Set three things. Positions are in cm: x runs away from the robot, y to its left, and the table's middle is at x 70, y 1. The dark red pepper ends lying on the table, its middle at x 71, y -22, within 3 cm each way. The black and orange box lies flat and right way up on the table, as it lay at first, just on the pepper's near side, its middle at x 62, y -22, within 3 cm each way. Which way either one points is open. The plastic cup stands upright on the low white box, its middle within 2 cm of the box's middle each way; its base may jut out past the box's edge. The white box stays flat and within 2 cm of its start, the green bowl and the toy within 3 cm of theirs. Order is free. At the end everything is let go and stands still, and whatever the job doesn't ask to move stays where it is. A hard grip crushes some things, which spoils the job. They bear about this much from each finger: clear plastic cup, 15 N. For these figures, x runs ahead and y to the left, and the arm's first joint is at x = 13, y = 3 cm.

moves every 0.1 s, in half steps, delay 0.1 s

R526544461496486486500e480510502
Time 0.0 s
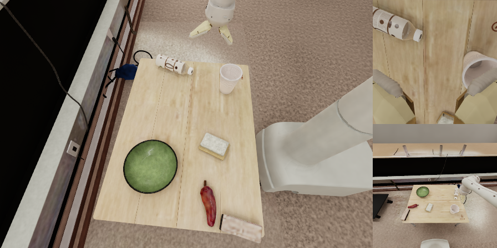C562 R526622404489599509599512490146e622524407

R583618394492458461500e442526504
R601634378489450453500e428534504
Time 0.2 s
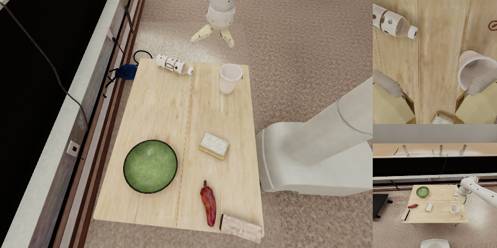C562 R531629399496600506600504497146e619525408

R556572429493472475500e456520501
R514518480497494494500
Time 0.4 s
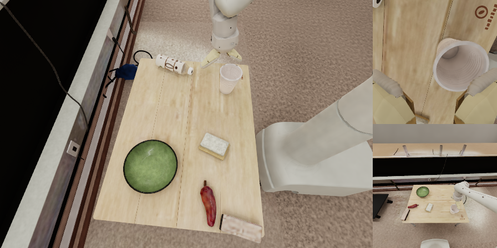C562 R540640389510599503599490513146e613528408

hold
hold
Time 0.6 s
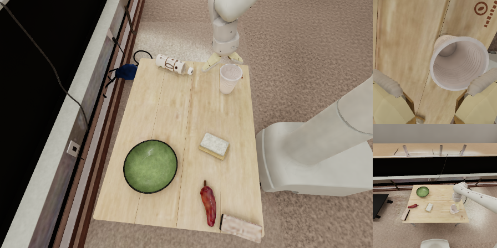C562 R541641387511599503598489514146e612528408

hold
R500508500500500500460
R500516500500500500460
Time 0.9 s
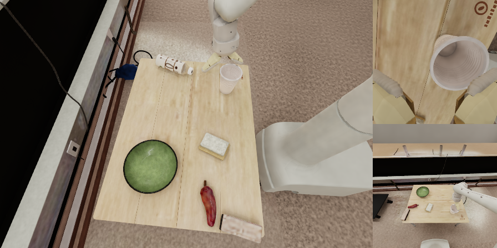C562 R541641387511599503598489514140e612528408

R500520500500500500460
R500518502500500500460
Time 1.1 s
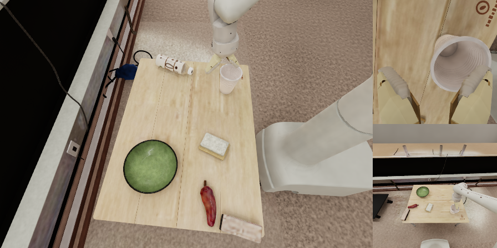C562 R541643387511599503598489514108e612529408

R500516502502500498460
R502516502502500498460
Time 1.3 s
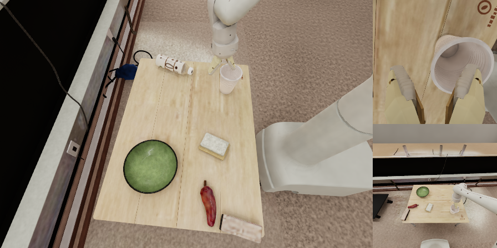C562 R541644387511599503598489514078e611530409

R500514500500498500471
R500514502500500500486
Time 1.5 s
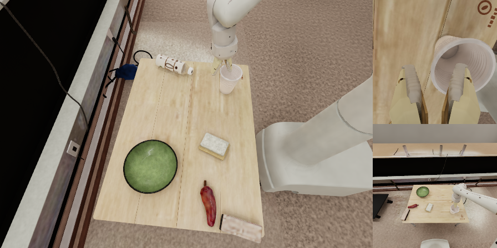C562 R541646387511599503598489514051e610530409

R502512502
R502512502
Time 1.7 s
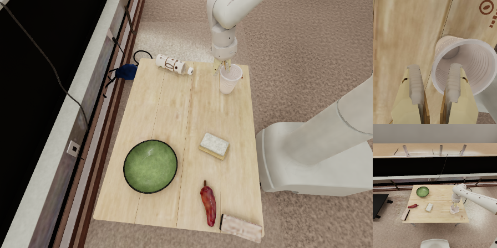C562 R541647387511599503598489515043e610531409

R500512502
R500512502
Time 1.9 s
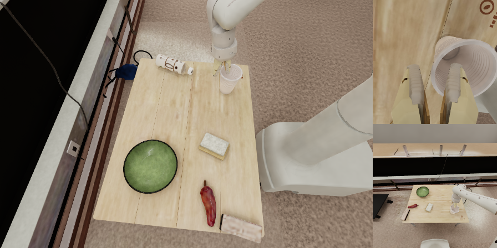C562 R541648387511599503598489514043e610531409

R500512500
R500512500
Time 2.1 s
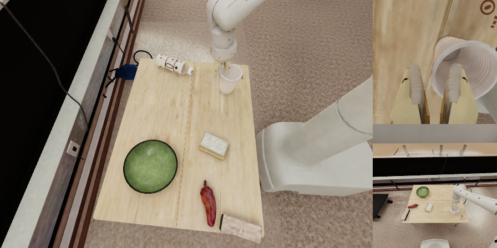C562 R541649387511599503598489514043e610532410

R500512502
R500512502
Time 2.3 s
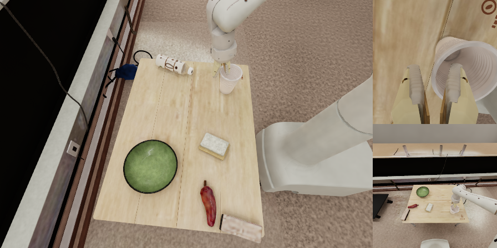C562 R541650387511599503598489514043e609532410

R500512500
R500508500
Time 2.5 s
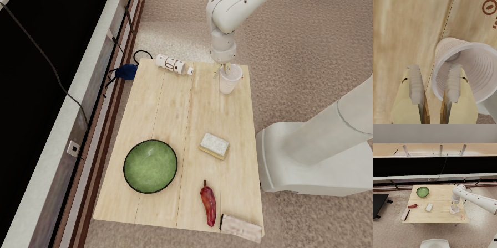C562 R541651387511599503598489514043e609533410

R500504502
hold
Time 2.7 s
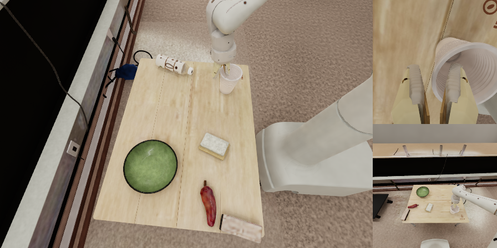C562 R541651387511599503598489514043e609533410

hold
hold
R500502500500500500465
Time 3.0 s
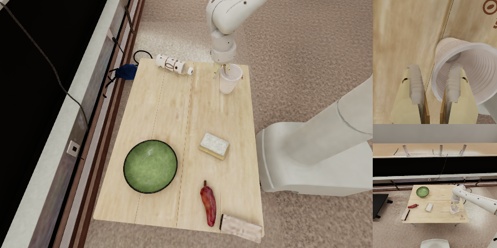C562 R541651387511599503598488514043e609533410

R500502500500500500465
R500502500500500500478
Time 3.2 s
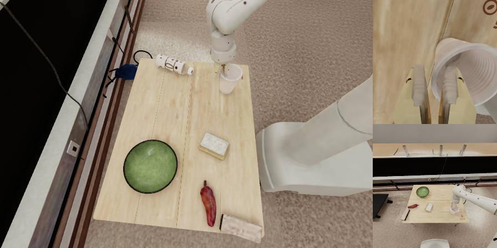C562 R541652387511599503598489514020e609533410

hold
hold
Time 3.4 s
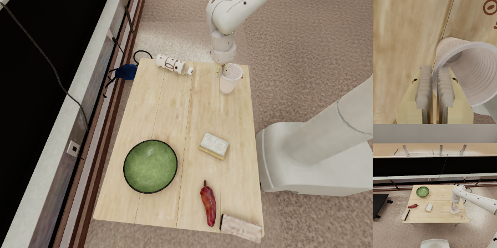C562 R541652387511599503598489514009e609533410

hold
hold
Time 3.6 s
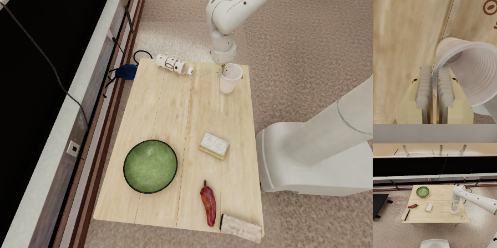C562 R541652387511599503598489514009e609533410

R500486500
R500472500
R498450500
